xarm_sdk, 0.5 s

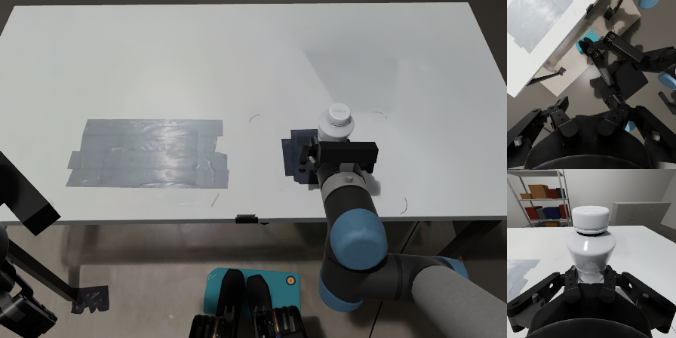R 688 -147 103, 91 0 -42, 0 -100 0, 48. L 329 252 311, -3 0 -100, -66 -75 2, 85. Camera 207 -3 768, 53 1 -85, 2 -100 0
right.set_servo_cartesian([687.6, -147.2, 102.9, -179.6, -65.2, -0.2])
right.set_gripper_position(479)
left.set_servo_cartesian([328.9, 252.0, 310.8, 178.8, 1.3, -41.4])
left.set_gripper_position(850)

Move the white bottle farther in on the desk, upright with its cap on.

right.set_servo_cartesian([756.4, -141.1, 105.6, -179.4, -65.1, -0.3])
right.set_gripper_position(83)
left.set_servo_cartesian([328.9, 252.0, 310.7, 178.8, 1.3, -41.4])
